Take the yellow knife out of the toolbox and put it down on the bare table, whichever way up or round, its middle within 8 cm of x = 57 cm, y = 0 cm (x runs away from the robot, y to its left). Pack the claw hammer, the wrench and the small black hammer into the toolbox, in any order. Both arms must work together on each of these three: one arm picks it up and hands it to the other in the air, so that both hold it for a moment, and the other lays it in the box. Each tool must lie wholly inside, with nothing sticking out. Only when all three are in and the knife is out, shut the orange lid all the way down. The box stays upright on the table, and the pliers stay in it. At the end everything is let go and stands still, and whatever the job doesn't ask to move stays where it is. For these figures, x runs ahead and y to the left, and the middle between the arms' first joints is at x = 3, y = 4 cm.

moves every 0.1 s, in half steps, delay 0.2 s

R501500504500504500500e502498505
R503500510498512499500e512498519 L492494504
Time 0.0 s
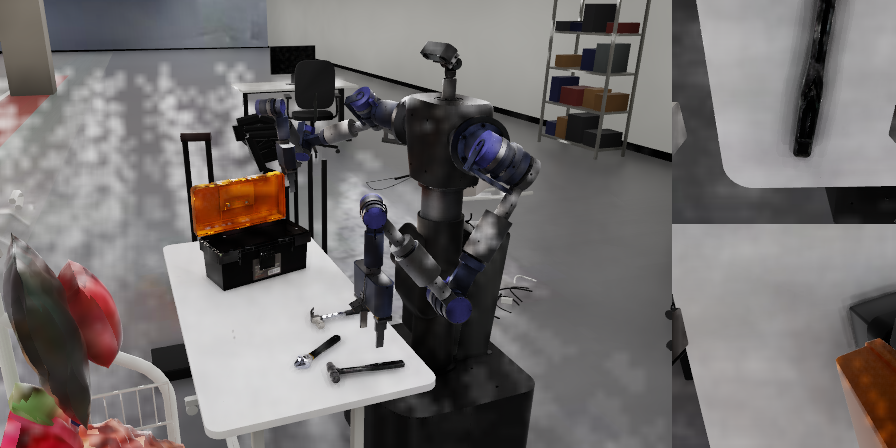C520 R453666808508600498529496404090e463644873 L520694577500600501465499594091e574681592

R507500528497522497500e524492539 L492494504
R510498544498534495500e536484560 L496496501
R511492557500544494500e544470573
R512484566502550494500e548454584
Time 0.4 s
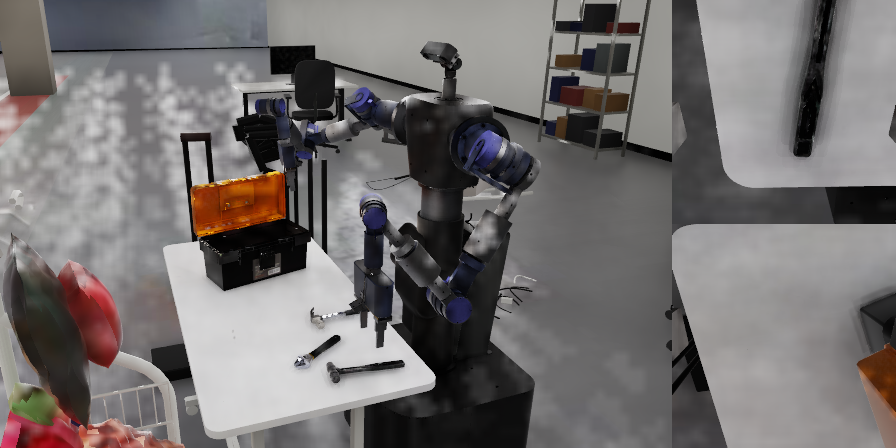C520 R455666814511599496513495401090e468641881 L520694577500600501465499594091e574681592

R511472570505554498500e551436587
R510460572507556498500e552418585
R508448565508556501500e549400577
R505438551510554502500e538384565
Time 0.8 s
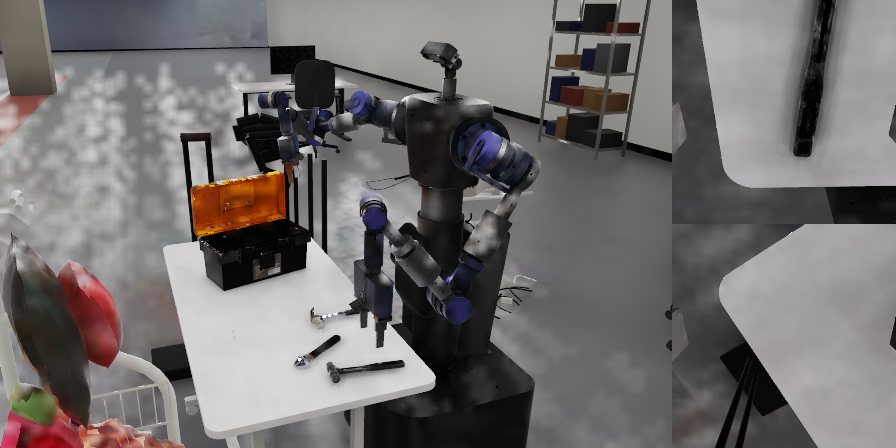C520 R457660830513599495472499404090e477627898 L520694577500600501465499594091e574681592

R504432531512550502500e523372547
R504428512511546504500e511364528
R501428492511540506500e501364509
R504436472512534502500e483366488
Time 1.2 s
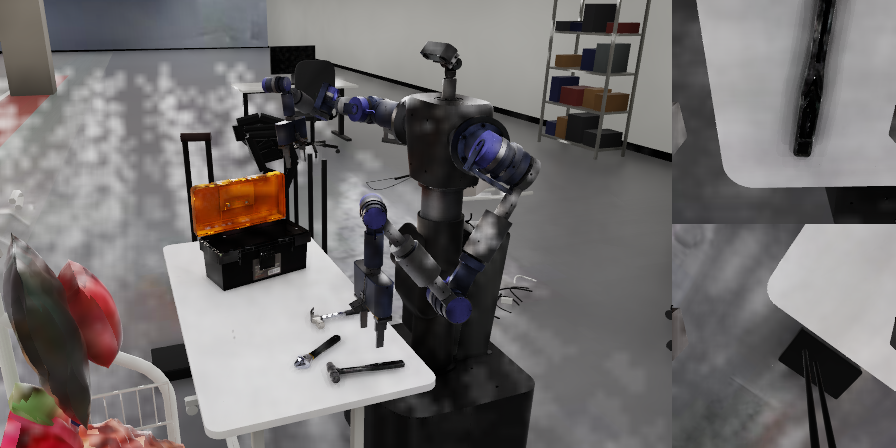C520 R458645838510600499437505423090e483601908 L519694577500600501465499594091e574681592

R506442455510526502500e472378471
R510456442508522501500e464400459
R514468437506518500500e460418451
R516478438505512498500e460434451
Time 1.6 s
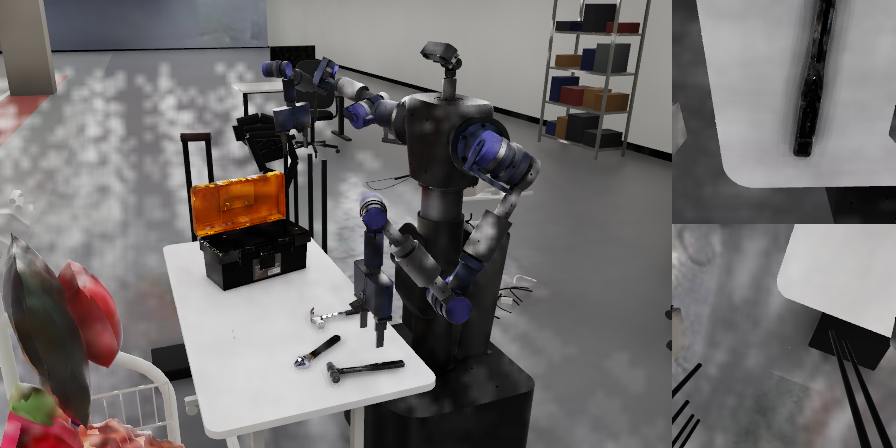C520 R459632829509599505421510440090e479576904 L519694577500600501465499594091e574681592

R516486444503508497500e465452455
R513492458503506497500e472468464
R509498476e484486479
R506502489e496498494
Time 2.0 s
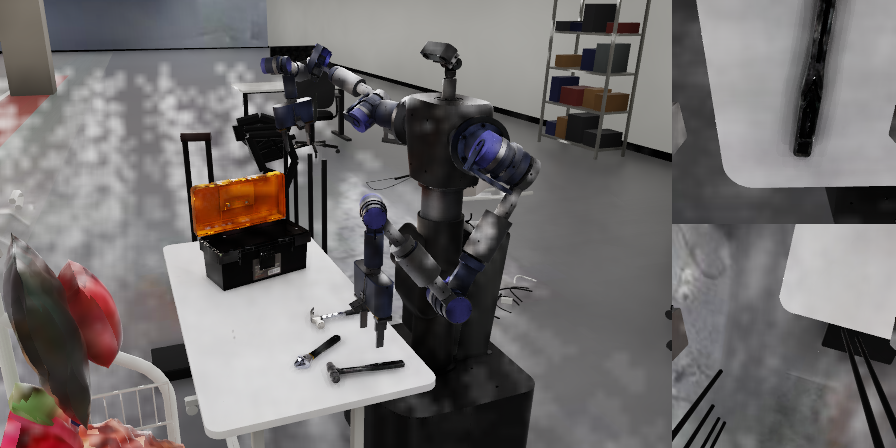C520 R462628818512599508417515446090e472564896 L519694577500600501465499594091e574681592

R501502496
hold
hold
hold
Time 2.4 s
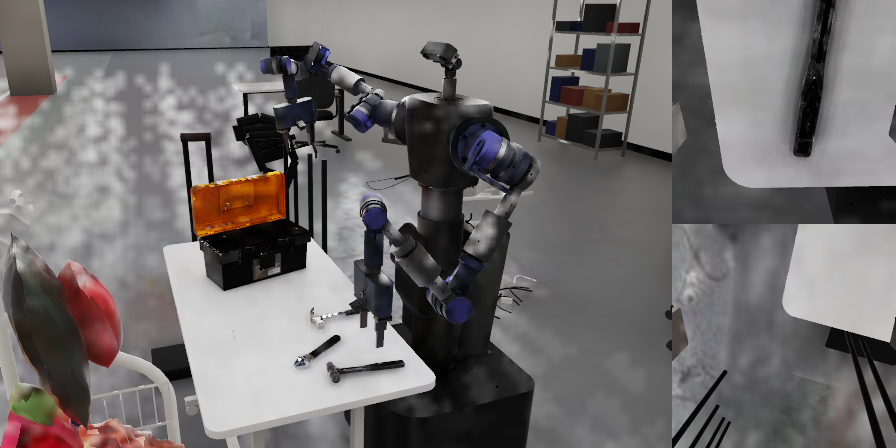C520 R463628817513599508417515446090e471563894 L519694577500600501465499594091e574681592

hold
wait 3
R496502488499506502460 L497502514499500502460
R494506476501512503460 L494504528499500504460
R488512451502524505466 L488510557498498506473
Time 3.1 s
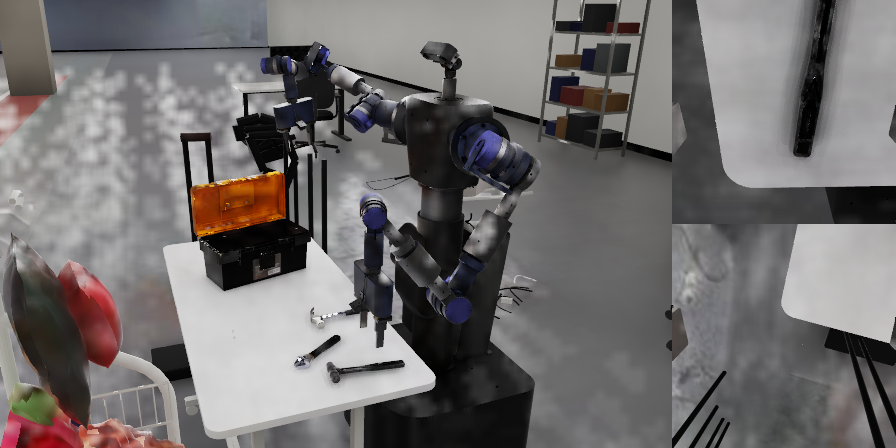C520 R463628816512599507416514448072e470561892 L519694578499600501466499594073e574681594

R483516430501534509484 L481514582497498508490
R477522404502542511494 L476518606495500509495
R471528385502552511500 L473518620493498512500
R471530381502554511500 L473518622495498513500
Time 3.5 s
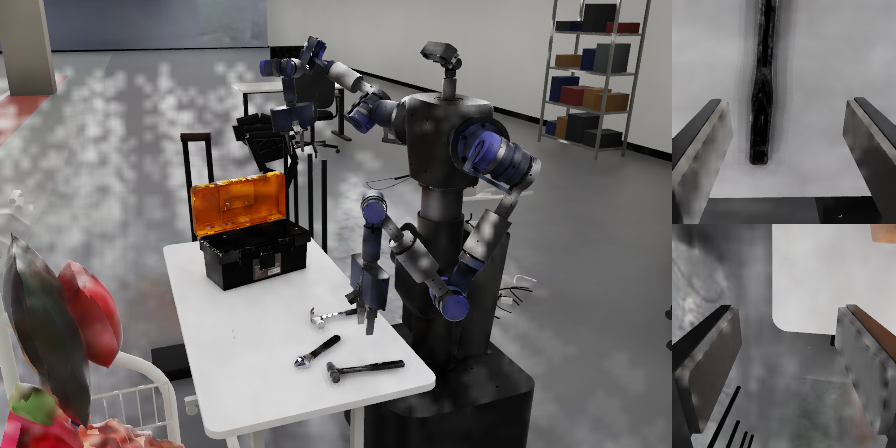C520 R459631800507600506404509472040e465552881 L515696595493600497464500593049e575684604

R471530381503554514500e466432364 L473520620496498511500
R470532378505556515500e472440354 L473520620495498513500
R470530378503556514500 L474518625493498512500
R473552388503556514500 L475518623494498511500
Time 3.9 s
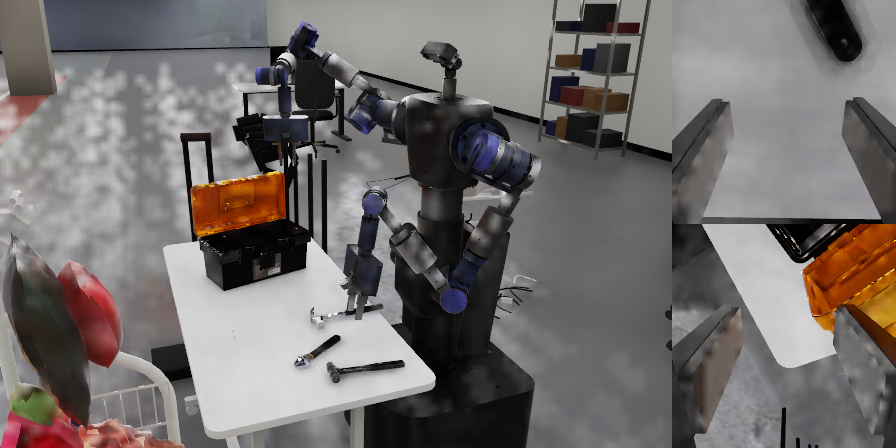C520 R452638774499600506402498517040e457540854 L508700621482598493462500593048e579687620

R475572399503558514500 L473518622496500511500
R480598427504550512500 L477518609496500511500e504498525
R482618449502546511500 L480514597494498511500e494496511
R487622465501542509500 L486510563495500507500
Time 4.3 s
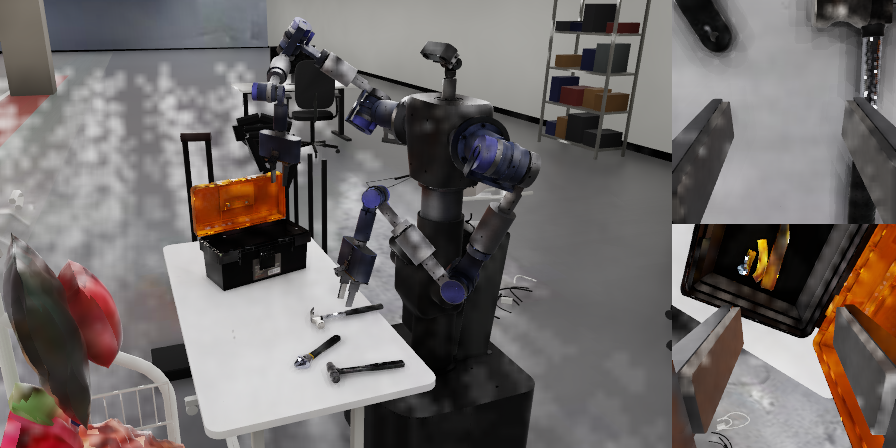C520 R446652752492599509419488558040e452538825 L502704647474596489460500592048e582687631

R489622477501536504500 L492506540
R488610493496524499500 L496504518
R487598506491512495500 L499500504e483498470
R485588518488506491500 Le479498463
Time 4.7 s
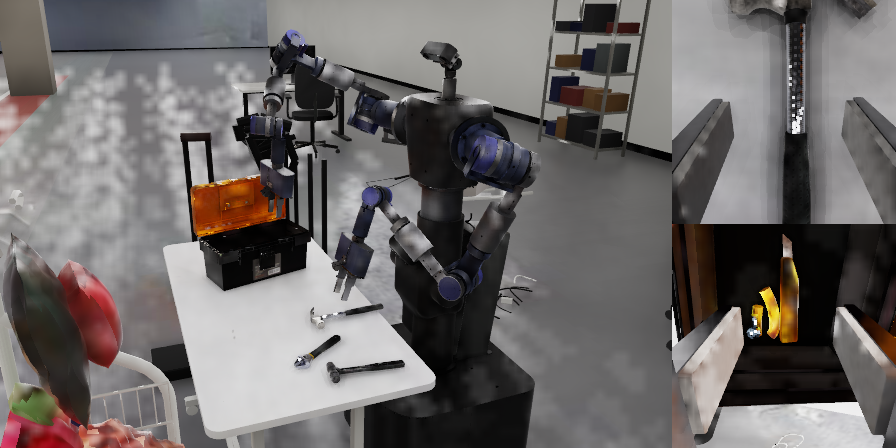C520 R443675747491599511437486577040e448547811 L500706656471595487460501592048e581686633

R485584524485502488500
R490562522489500490500
R495540515494500494500
R495518507 Le490498479
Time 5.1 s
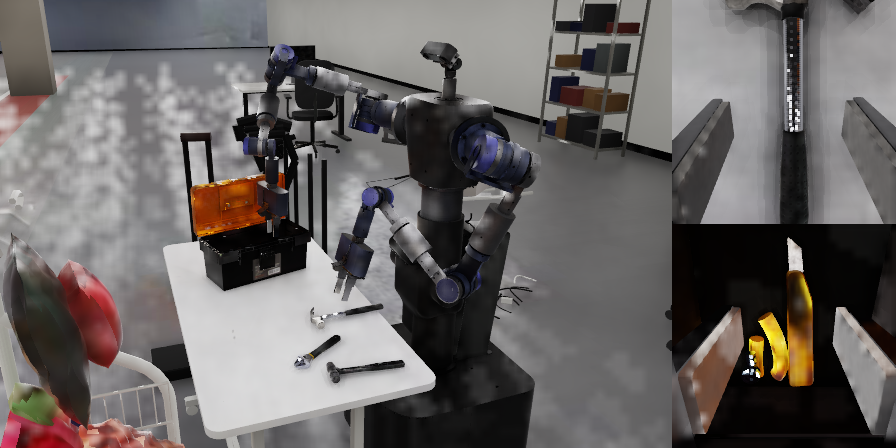C520 R440693750498600503440496580040e442558815 L501706656472595487460501592048e579686629

R497504501 Le490498479
hold
hold
hold
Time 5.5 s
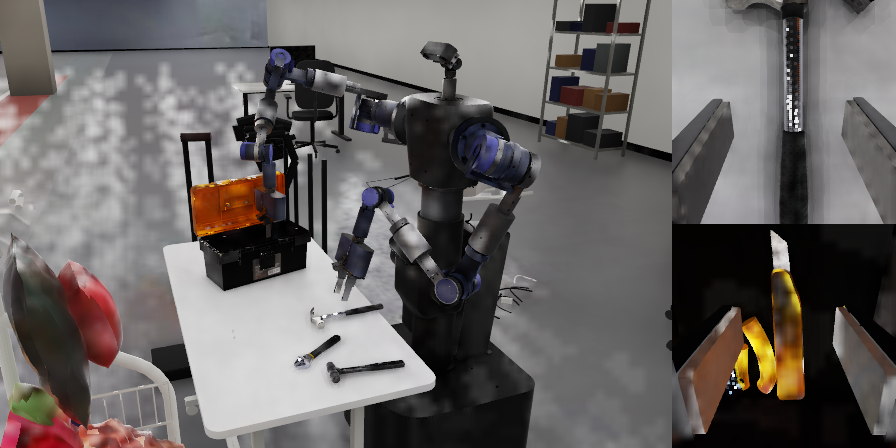C520 R439697752500600501440499580040e440562818 L501707656472595487460501592048e578686628

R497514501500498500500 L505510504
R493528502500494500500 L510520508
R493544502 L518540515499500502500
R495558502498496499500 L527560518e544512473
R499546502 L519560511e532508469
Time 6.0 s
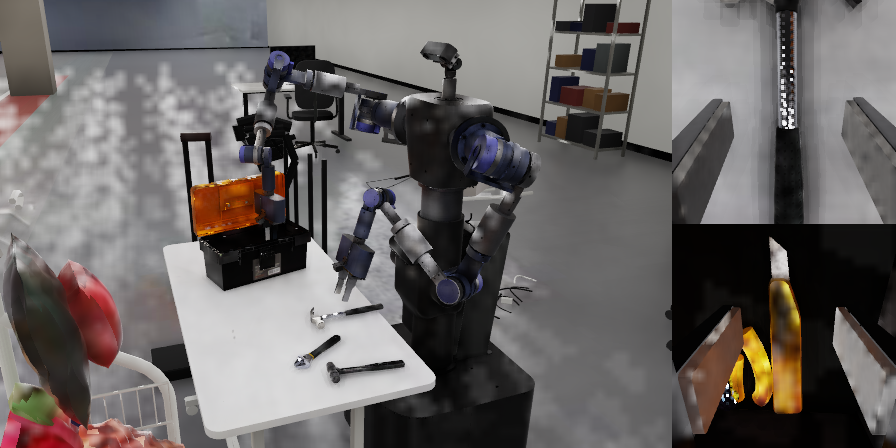C520 R438702752500600500438500579040e439565817 L502710658470595487460500592048e581687626

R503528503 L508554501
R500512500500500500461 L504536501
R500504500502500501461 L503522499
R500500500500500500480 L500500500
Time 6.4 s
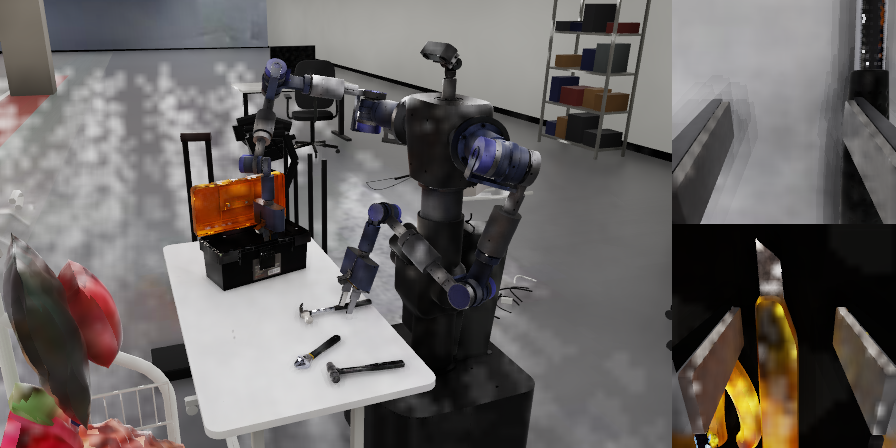C520 R438709752500600500437500578021e438570816 L505720659470594486459500591048e587688623

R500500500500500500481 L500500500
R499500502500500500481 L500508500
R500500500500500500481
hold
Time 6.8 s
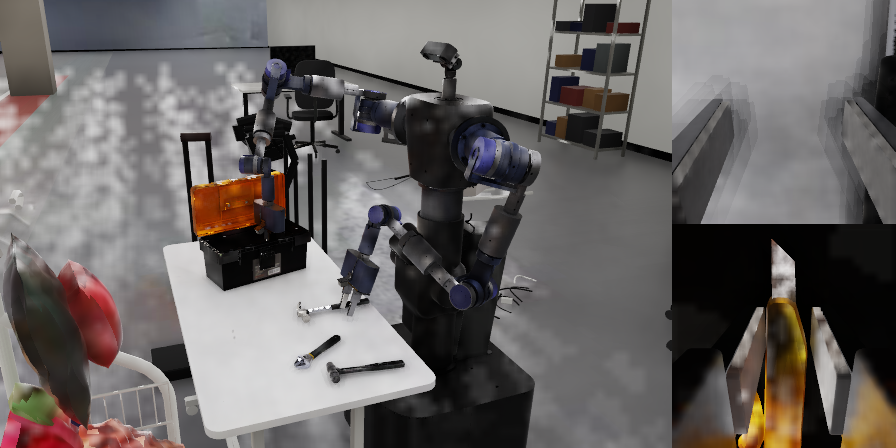C520 R438709751500600500437500577020e438570815 L505721659471595486460501591048e587688623

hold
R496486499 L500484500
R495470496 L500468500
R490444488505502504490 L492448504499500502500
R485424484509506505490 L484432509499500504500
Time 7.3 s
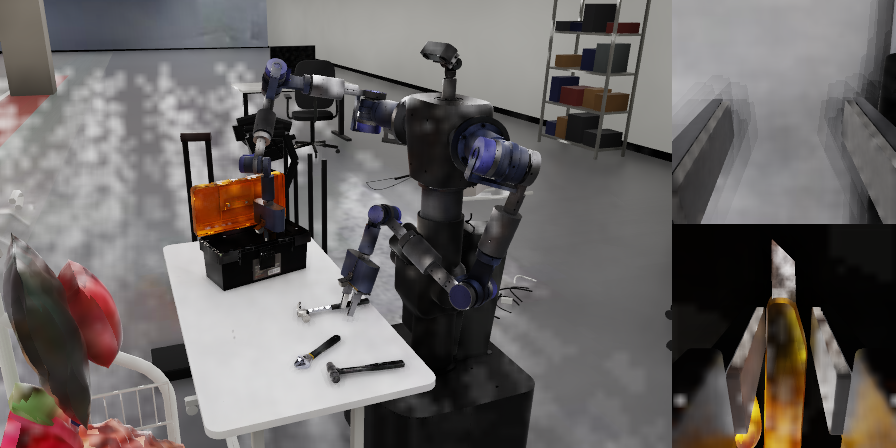C520 R437708752500600500437499577020e439569815 L505720659471595486459501591048e586688623

R491410473515510512490 L455442524497504509500
R498404465522512516490 L435458534495506515500e435478504
R510408450515504512490 L446472527495504513500e444482495
R516418444507498505490 L464482517497504508500
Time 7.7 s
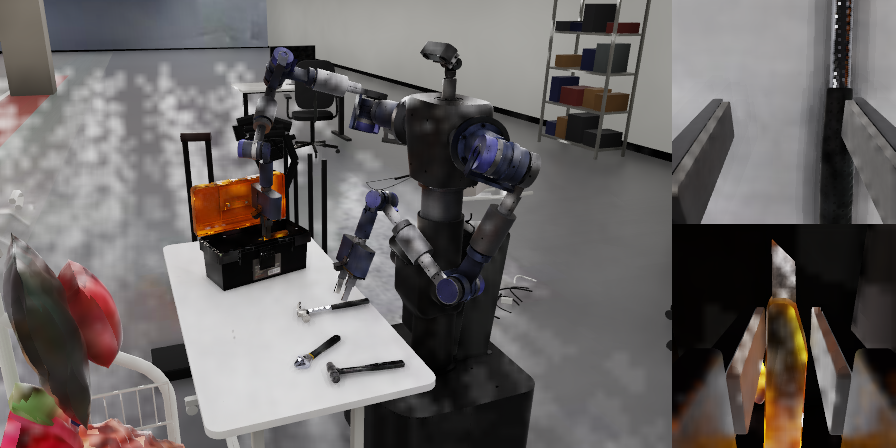C520 R435689748492599513443485581020e443558808 L497707664465592485462501592048e577685627

R516452421498498499490 L482492508
R515484399493496495490 L497498503
R520500382492494493490 Le486494486
R520506373490496492490 Le483494483
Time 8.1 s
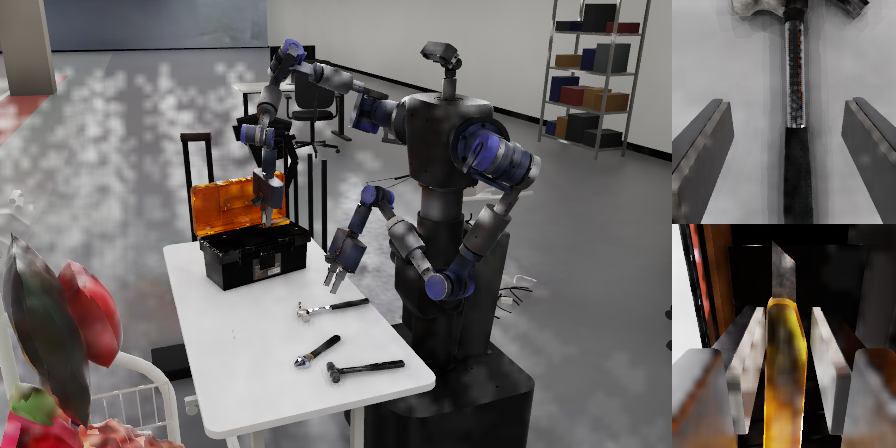C520 R438677731492599512442485580020e448555795 L492705666462591484463501593048e571683626

R521510371488496491490
R523512372488494491490
R521536395492496493490
R517558419494498494490
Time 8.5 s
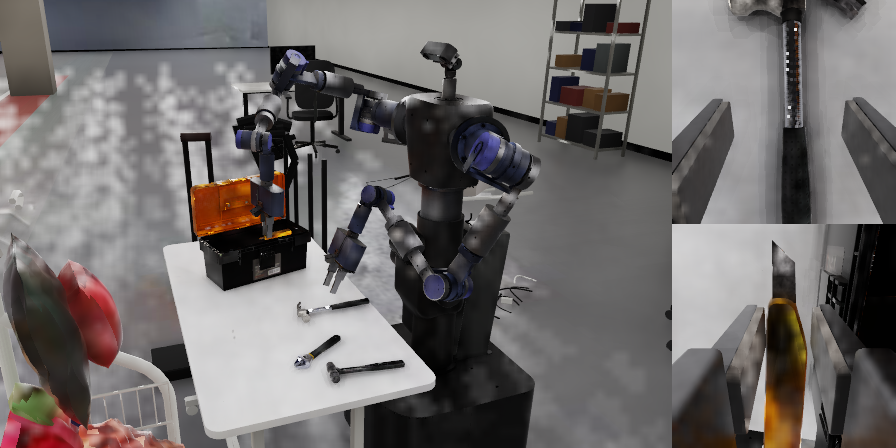C520 R441678706496600505439494579020e451563782 L492705666461591484463500593048e569683625

R511590453 Le484494486
R506618483 Le485494484
R505624493
R503626499
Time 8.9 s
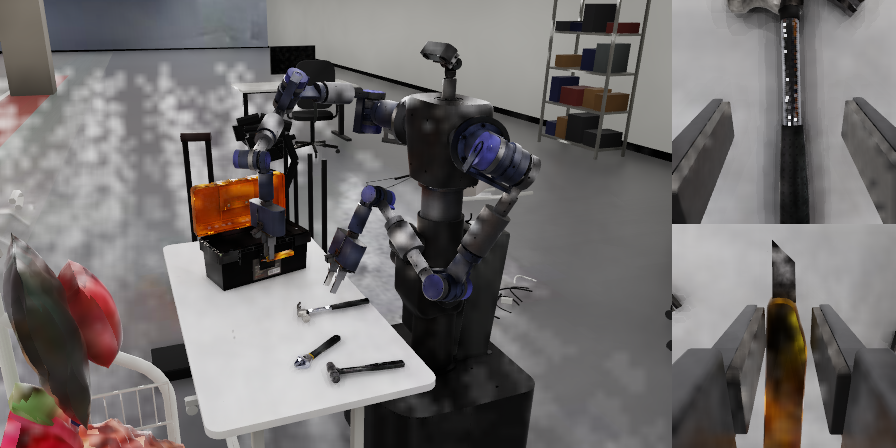C520 R444693691500600500438500578020e454578770 L492705666462591484463500593048e568682624

R504600501
R503576503
R502548501
R503530499 Le487494489
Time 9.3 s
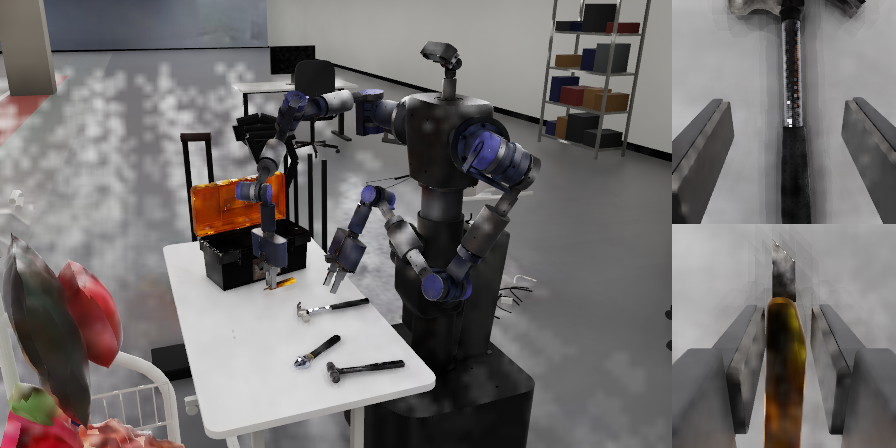C520 R444718691501600500438500578020e456595765 L492705666462591484463500593048e568682623

R501516498500498500517 Le489494490
R500504500500498500517
R500500500500500500510
hold
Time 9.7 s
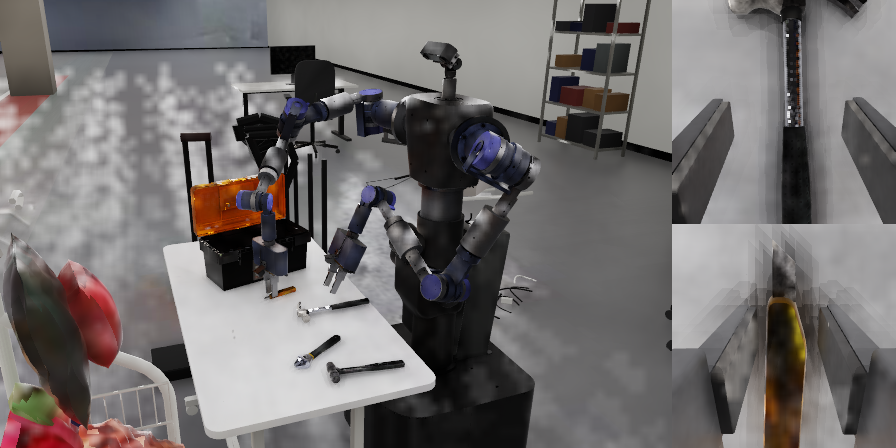C520 R445722691501600501437500578036e457599765 L492705666462591484463501593048e567681621

hold
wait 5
L501510503
L504522506
L509546510498498499500
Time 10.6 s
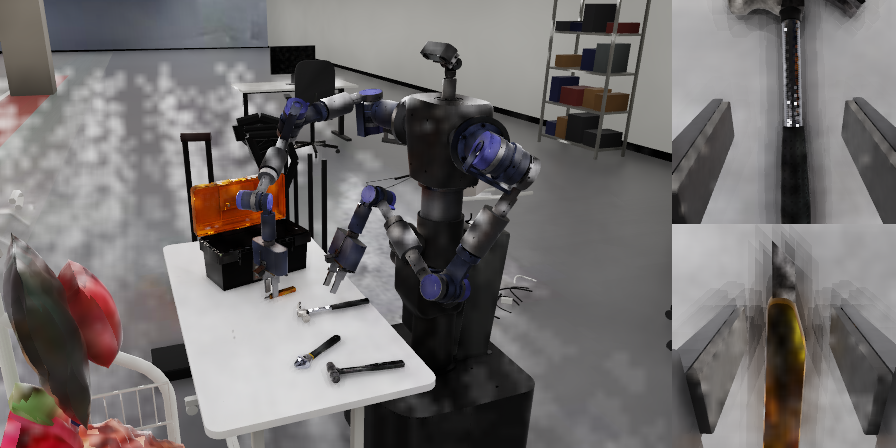C520 R445722691501600501437500578036e457599765 L492705666461591484463500593048e567682621

L512566513
L510564508
L506554502
L502534501
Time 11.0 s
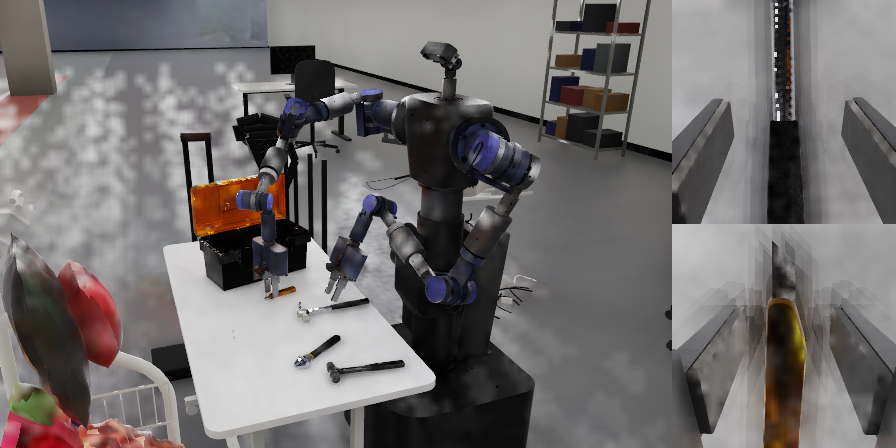C520 R445722691501600501437500578036e457599765 L493715669461591484463501593048e571683621

L500520500
L500510500500500500460
L500504500500500500460
L500500500500500500471
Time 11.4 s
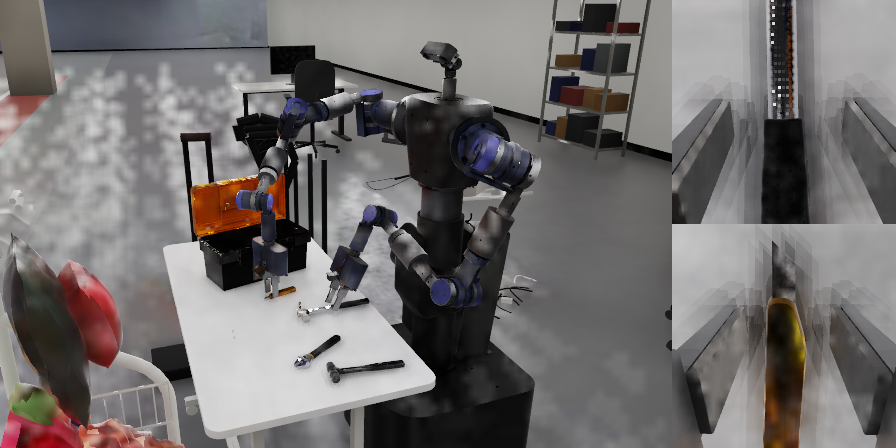C520 R445722691501600501437500578036e457599765 L494722669461591483463501593030e574684619

L500500500500500500480
L500500500500500500480
L501500498500500500480
hold
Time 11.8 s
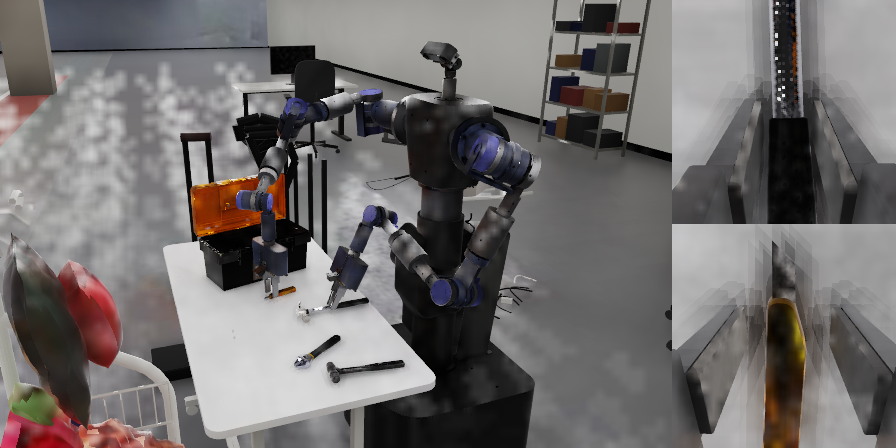C520 R445722691501600501437500578036e456599765 L494722669461591483463501593021e574684619

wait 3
R500488500 L500486500
R500474500 L500472500
R498442499 L499444502500504500490
R500418500 L497420501500508500490
R502396501 L495426502500524500490
R504382501497496501500 L493438502500540500490
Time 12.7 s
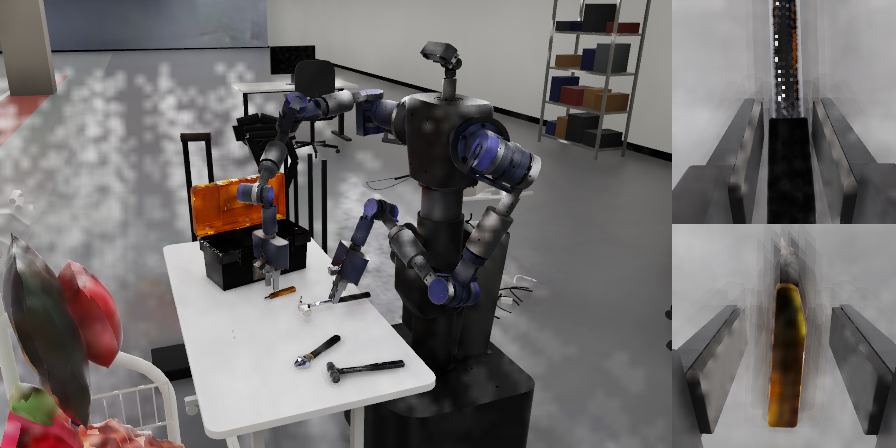C520 R445711690500600501436499577036e455590766 L495712668462591484465502594021e570683618

R523388506495484502512 L491454501502552501490
R543396509494476504512 L491468501502562501490
R567408516491464507500 L493472502500564500490
R582422519488454509500 L491470501500562500490e487484448
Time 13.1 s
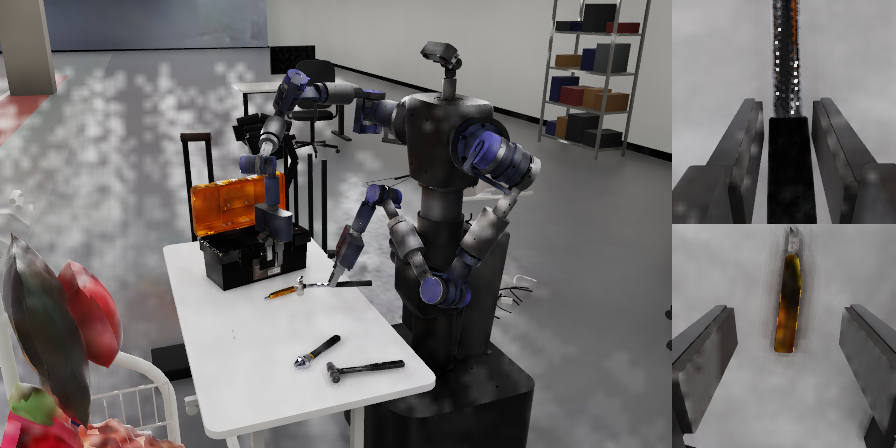C520 R451688692499600499429500570048e454572772 L493702670460591501504500600021e565680611

R586426521487452508500 L491470501500562500490e486484457
R588430521487452508500 L493470502500562500490
R588444504489462507500 L492468499502560501490
R590460488492470505500 L492468499502562501490
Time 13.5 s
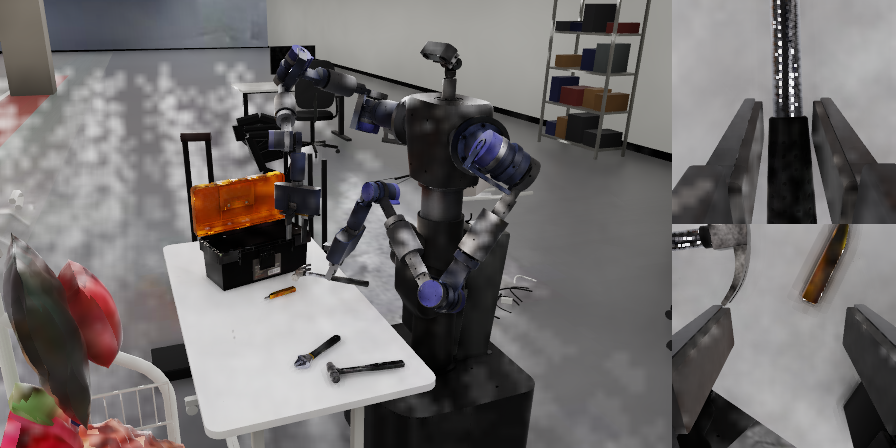C520 R468675696496599490411501545048e455557779 L492696670465592518546500589021e561676600

R584480469497482503500 L491468501500562500490
R578496456499492502500 L491468501500562500490e463470484
R553502466 L493470502500562500490e462470495
R531504479e511512476 L492468504502562501490
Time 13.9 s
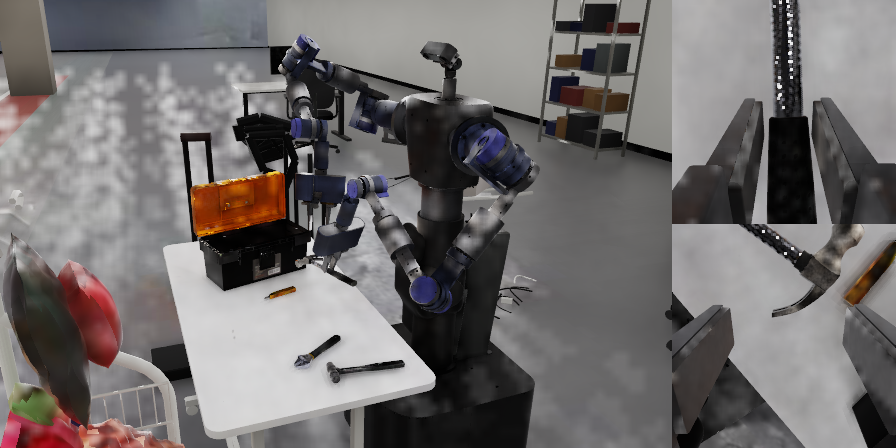C520 R485668693495599484404500527048e460549778 L490690670478592534583500556021e554669591

R514502490e501510492 L491466501503562499490
R505500498 L493468502501562498490
L493472502500556500490
L493472502500550500490
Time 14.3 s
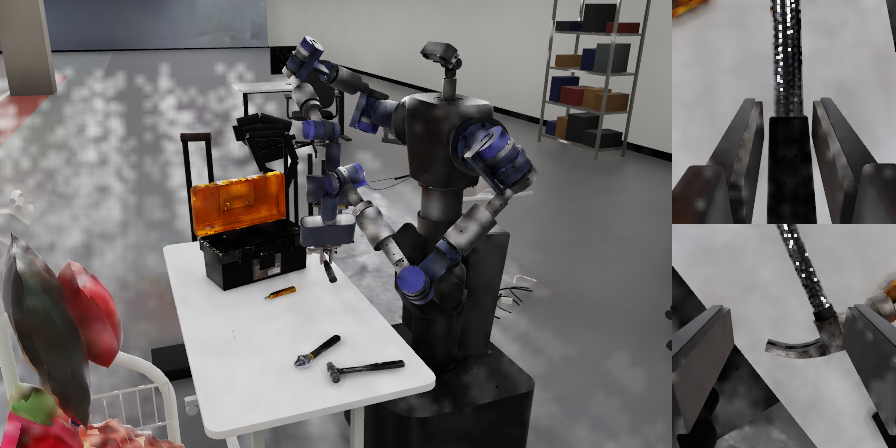C520 R492668688495599484403500526048e463550772 L489683670500591541600498504021e543659590

L495480502500534500490
L496488501500520500490e483488517
L498494499500510500490e493498512
hold
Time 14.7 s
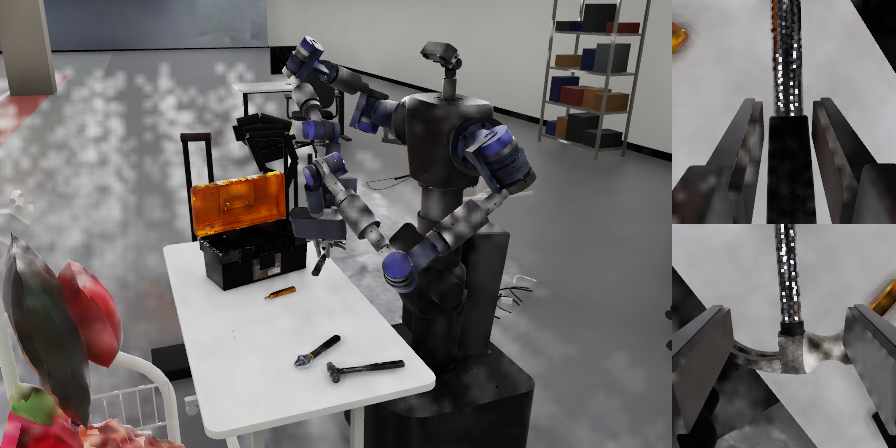C520 R492668688495599484403500526048e463550772 L488679671511591540598498478021e536653591

hold
hold
R499514497498498499491
R498528495498494499491
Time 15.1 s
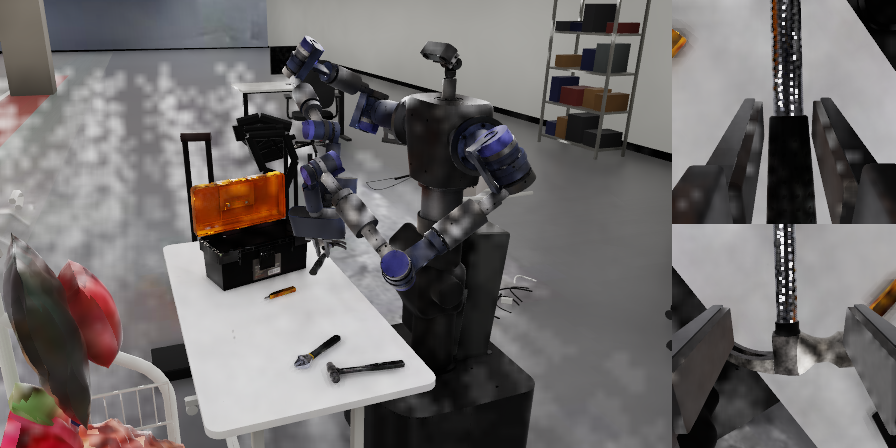C520 R492668688495599484403500526048e463551772 L488679671512591540597498475021e535652592

R499548491501494498500
R498562487501494498500
R500552489
R500536494
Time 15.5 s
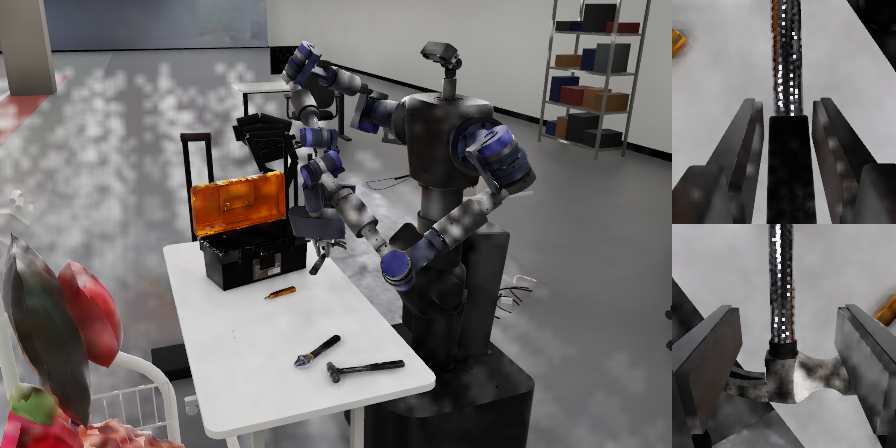C520 R491677686497598483403501523041e462556770 L488679671512591540597498475021e535652592

R501518498500500500460
R500504500500500500460
R500500500500500500479
R500500500500500500483
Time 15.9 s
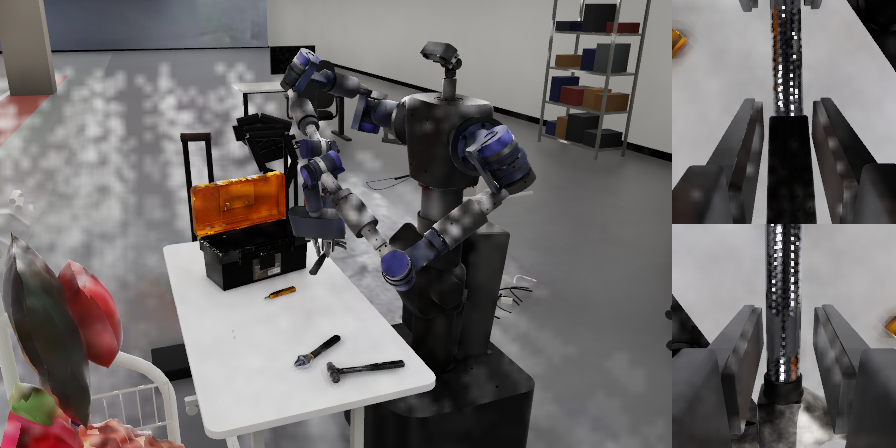C520 R491681685497598483402501522018e461560768 L488678671512591540597498476021e535652592

R500500500500500500483
R500500500500500500483
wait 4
L500500500500500500526
L500500500500500500526
L500500500500500500516
hold
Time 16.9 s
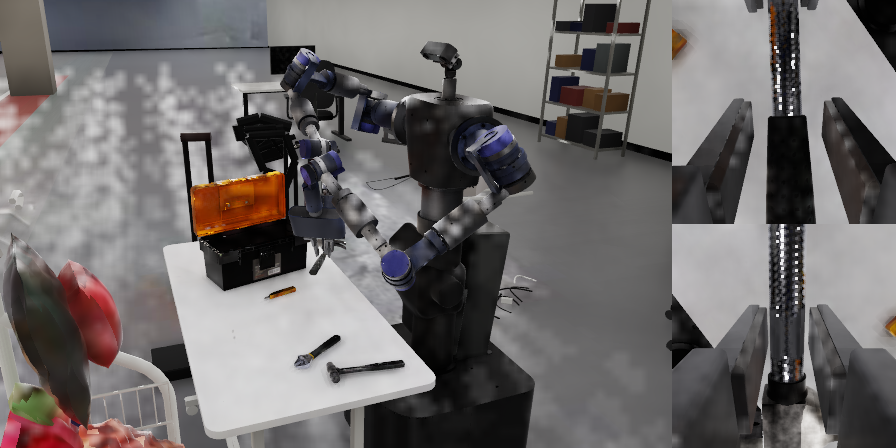C520 R491682686497599483403501522018e461560768 L488678671512591540597498475046e535652592

hold
hold
R499500502 L498486495
R496500505 L496472488
R484498520502508501490 L496458477498496499500
